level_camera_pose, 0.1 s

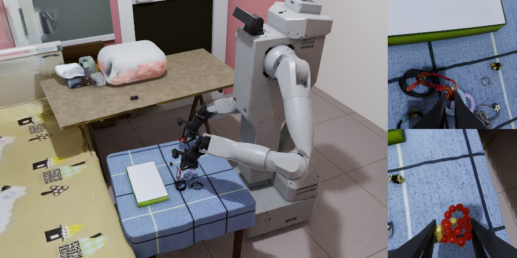R -52 1245 1716, -55 83 -7, -13 0 99, 45. L -57 1236 1458, -51 85 15, -11 -24 97, 11. Camera 1322, 0 56 83, 100 0 0
R487811679445583493487500599045 L486809614449585515489476597011

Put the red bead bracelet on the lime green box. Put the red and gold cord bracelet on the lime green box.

R487811679445583493487500599028 L486809615450585515489476596004
